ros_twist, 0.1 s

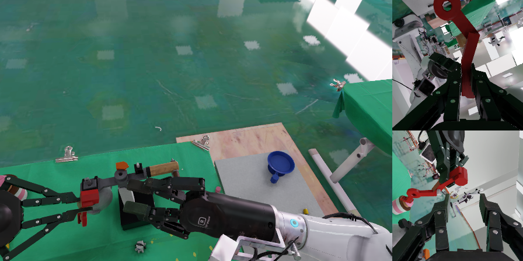R 410 -10 384, 32 94 15, 35 -26 90, 42. L 416 70 372, 18 -93 -32, 92 4 40, 12. Camera 220 -48 763, 63 -19 -75, -20 -98 7

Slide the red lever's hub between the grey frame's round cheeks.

right_twist: {linear: {x: -0.032, y: 0.013, z: 0.010}, angular: {x: -0.38, y: -0.08, z: 0.33}}
right_gripper: {position: 0.042}
left_twist: {linear: {x: 0.006, y: 0.003, z: 0.006}, angular: {x: -0.42, y: -0.29, z: 0.54}}
left_gripper: {position: 0.000}
